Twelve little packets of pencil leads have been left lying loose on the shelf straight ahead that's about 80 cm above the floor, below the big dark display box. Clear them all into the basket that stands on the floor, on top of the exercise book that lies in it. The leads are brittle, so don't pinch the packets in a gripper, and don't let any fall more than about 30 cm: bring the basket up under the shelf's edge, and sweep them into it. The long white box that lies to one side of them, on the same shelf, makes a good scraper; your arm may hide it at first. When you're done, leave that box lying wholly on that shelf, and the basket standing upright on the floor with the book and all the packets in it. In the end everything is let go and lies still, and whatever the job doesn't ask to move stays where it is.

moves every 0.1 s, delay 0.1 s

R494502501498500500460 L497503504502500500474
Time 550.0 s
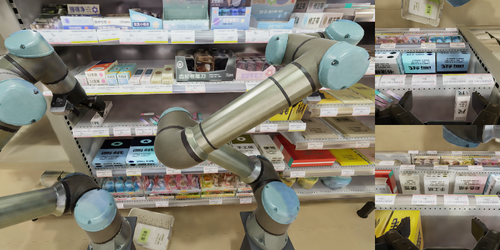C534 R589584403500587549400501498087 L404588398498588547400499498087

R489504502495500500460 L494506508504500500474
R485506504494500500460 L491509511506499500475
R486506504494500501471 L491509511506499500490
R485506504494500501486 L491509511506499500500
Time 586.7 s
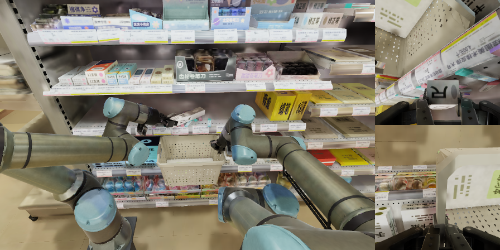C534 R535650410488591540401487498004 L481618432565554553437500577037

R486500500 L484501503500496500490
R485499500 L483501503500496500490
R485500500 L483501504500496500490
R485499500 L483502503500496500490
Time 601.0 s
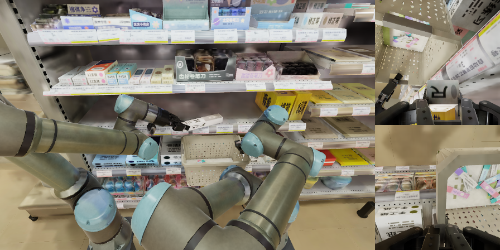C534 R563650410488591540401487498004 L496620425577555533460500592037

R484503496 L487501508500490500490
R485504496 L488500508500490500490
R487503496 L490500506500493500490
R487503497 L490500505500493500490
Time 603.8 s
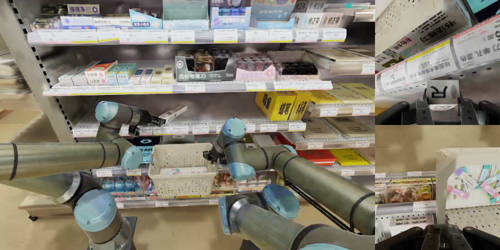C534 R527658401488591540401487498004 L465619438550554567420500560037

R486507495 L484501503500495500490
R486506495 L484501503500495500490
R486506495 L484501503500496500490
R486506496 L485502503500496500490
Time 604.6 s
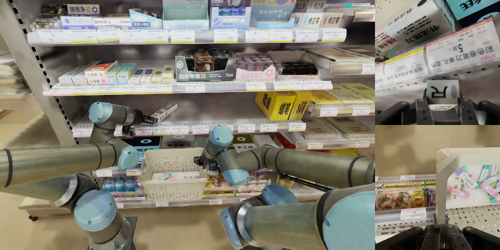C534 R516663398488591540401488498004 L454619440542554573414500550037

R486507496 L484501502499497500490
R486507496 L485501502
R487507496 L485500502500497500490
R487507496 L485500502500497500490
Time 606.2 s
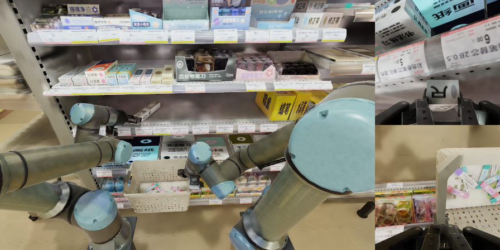C534 R498676391488591540401488498004 L432620443535555576409500541037

R489510495 L485501501500498500490
R489509496 L485501502
R489509496 L486501501
R490509496 L487500501500499500490
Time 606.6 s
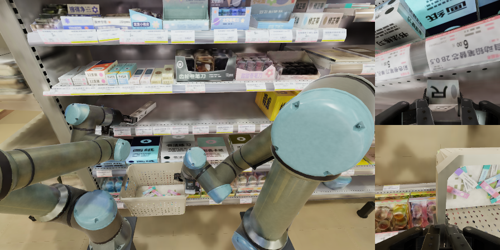C534 R494680389488591540401488498004 L427620443533555577408500539037

R491508496 L488500501
R494506497 L491500501
R494504498 L492501501500499500490
R494505498 L493501500
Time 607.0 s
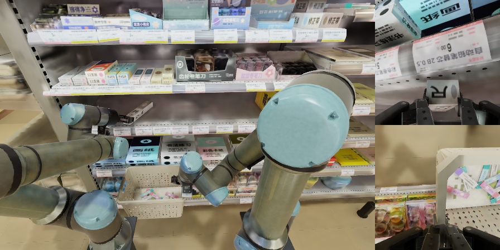C534 R491683388488591540401488498004 L423620443532555577408500539037

R493505498 L492501501
R495505498 L492501500
R495503498 L493500501
R495503498 L494500500500499500490
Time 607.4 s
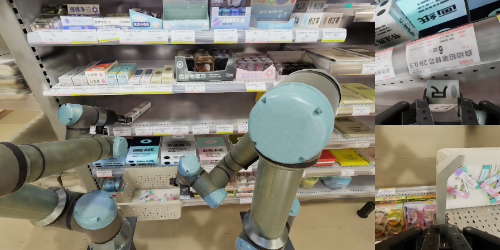C534 R489685387488591540401488498004 L420620444532555578407500538037

R495503499 L495500501
R496503499 L495500500
R497502499 L495501500
R497502499 L496501500
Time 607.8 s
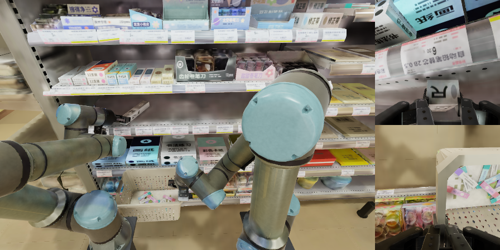C534 R488686386488591540401488498004 L418620444531554578407500537037

R497502499 L496501501
R497502500 L497501501
R498501500 L497500500
R498501500 L498500500
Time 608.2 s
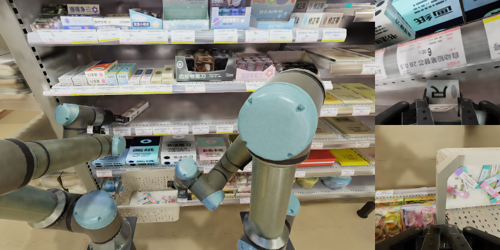C534 R487687385488591540401488498004 L417620444531555578407500537037

R498500499 L497500500500499500490
R498501499 L497500500
R498500500 L497501500
R498501500 L497501500
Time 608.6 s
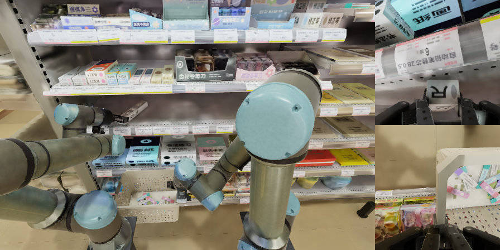C534 R486688385488591540401488498004 L416620444531554578407500536037

R498500500 L498501500
R498501499 L497501500
R498501500 L498501500
R498501500 L497501500
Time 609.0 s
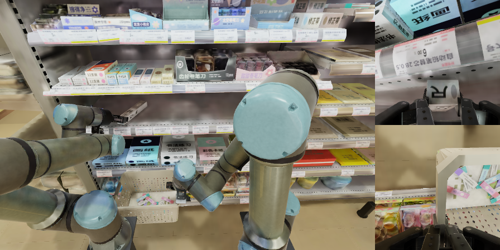C534 R485688385488591540401488498004 L415620444531554578407500536037

R498501500 L498500500
hold
hold
hold
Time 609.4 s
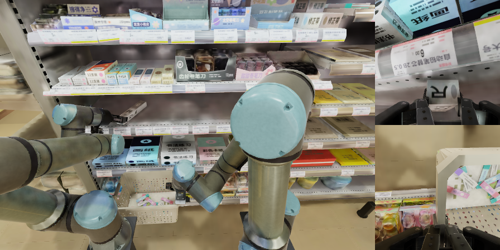C534 R485689385488591540401488498004 L415620444530554578407500536037

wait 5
R498501501
R494505504
R487511507
R480520511
R474528513
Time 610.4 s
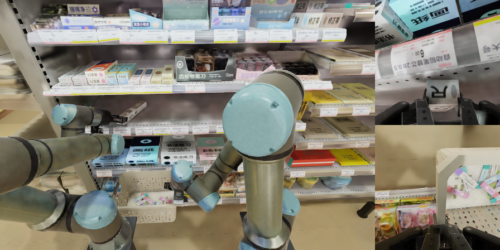C534 R481692387488591540401487498004 L415620444531554578407500536037

R471537515
R469546514
R468555513
R469564511
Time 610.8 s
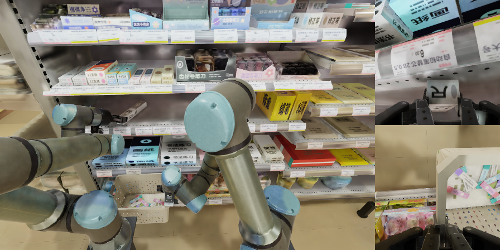C534 R471705392488591541401487498004 L415620444531554578407500536037

R472572508
R477579503
R482584498
R489586494
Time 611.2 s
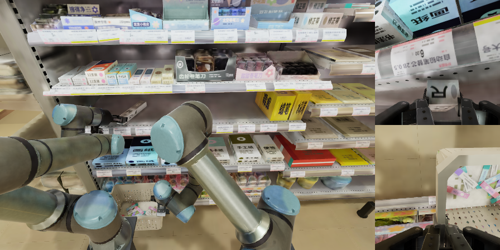C534 R460732395488591541401487498004 L415620444531554578407500536037

R496587490
R503584486
R508579483
R513571482
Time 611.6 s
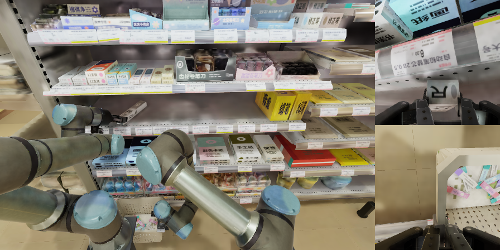C534 R459763391488591541401487498004 L415620444531554578407500536037

R515562483
R515551485
R512538488
R509524492
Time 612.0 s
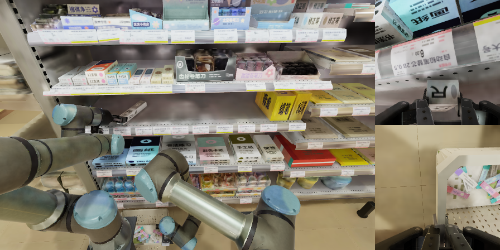C534 R463784385488591540401487498004 L415620444531554578407500536037

R505511496
R502503499
hold
hold
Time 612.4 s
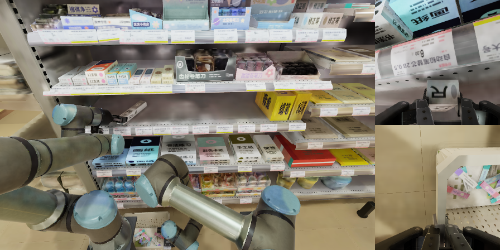C534 R465788384488591540401487498004 L415620444531554578407500536037

hold
R501503500
R501505500
R501507500
R501506500
R501506500
R501505500
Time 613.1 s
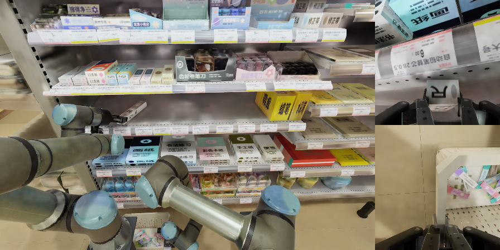C534 R465790384488591540401487498004 L415620444531554578407500536037

R501505501
R501504501
R502504500
R501504500
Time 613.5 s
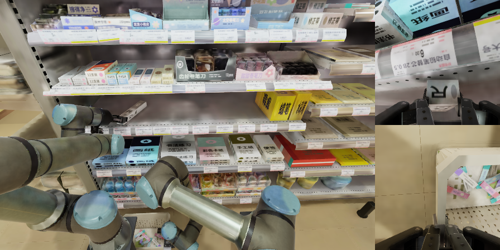C534 R465791384488591540401487499004 L415620444531554578407500536037

R501504500
R500503500
R501503500
R501503500
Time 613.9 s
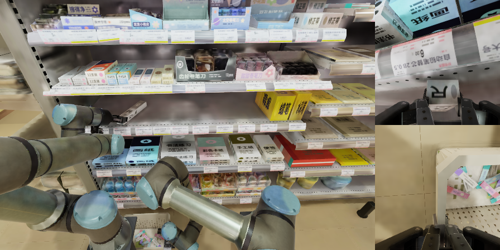C534 R465792384488591541401487499004 L415620444531554578407500536037

R502504500
R501504500
R501504500
R501504500
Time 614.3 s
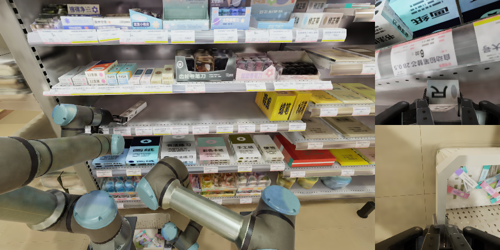C534 R465793385488591541401487499004 L415620444531554578407500536037

R501503499
hold
hold
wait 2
R501500500500500500540 L500500500500500500540
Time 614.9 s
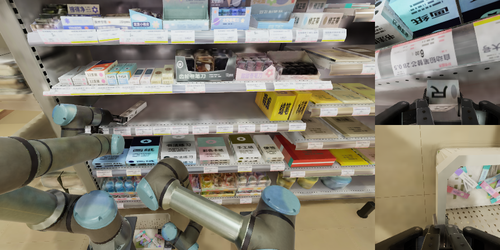C534 R465794385488591540401487499004 L415620444531554578407500536037

R501500500500500500540 L500500500500500500540
R501498499500500500540 L500499499500500500540
R502498498500500500540 L499499499500500500540
R502492496500500500540 L498495496500500500531
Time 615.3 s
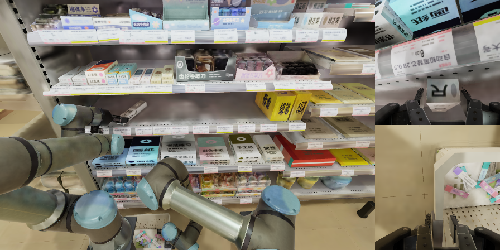C534 R465794384488591540401487499035 L415620444531554578407500536062

R501487495500500500540 L497492493500500500519
R501484494500500500535 L497488491500500500506
R502485494500500500523 L497489491
R502485494500500500511 L497489492
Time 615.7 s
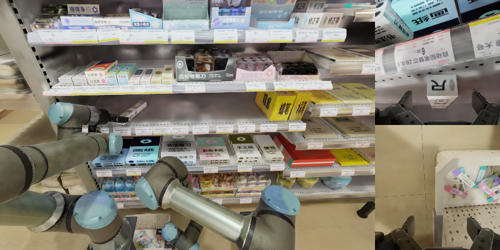C534 R466790382488591540401488498082 L414617442530555578407501536087

R501487495 L498492494
R501487495 L498490493
R502487495 L497489492
R502485494 L496487490
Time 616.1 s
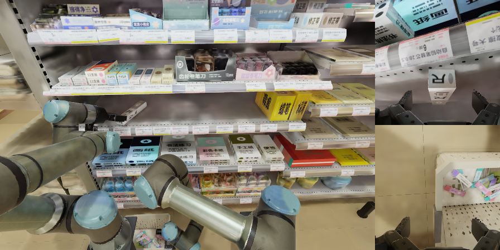C534 R466785380488591540401488498088 L413614439530555578407501536087

R502484494 L496488490
R502484493 L497487490
R502484494 L497487490
R501490496 L498492494
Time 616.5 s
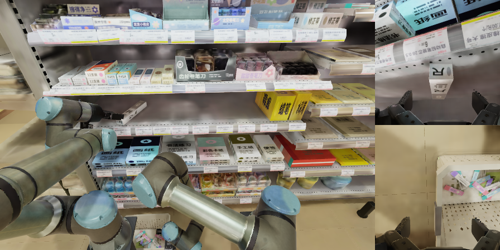C534 R467780378488591540401488498088 L411609435530555578407501536087

R500495499 L499497497
hold
hold
hold
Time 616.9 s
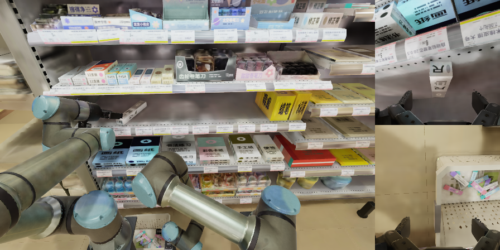C534 R467778377488591540401488498088 L411608434530555578407500536087

hold
hold
hold
hold
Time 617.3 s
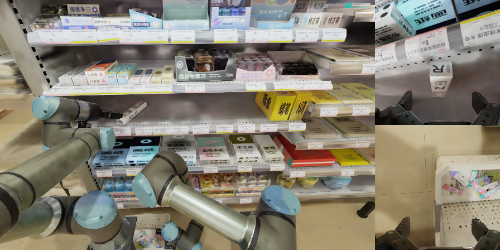C534 R467778377488591540401487498088 L411608434530555578407500536087

hold
hold
hold
hold
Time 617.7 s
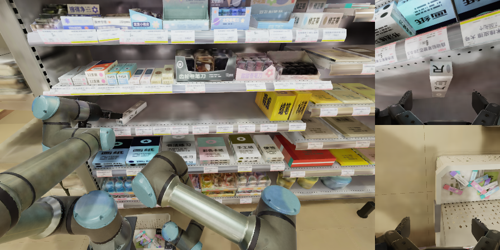C534 R467778377488591540401487498088 L411608434530555578407500536087

hold
hold
hold
hold
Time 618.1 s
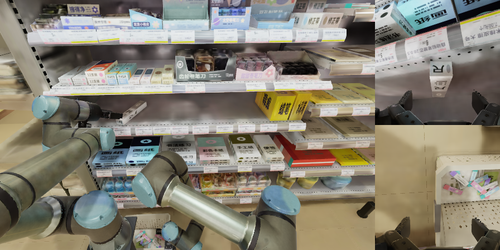C534 R467778377488591540401487498088 L411608434530555578407500536087

done
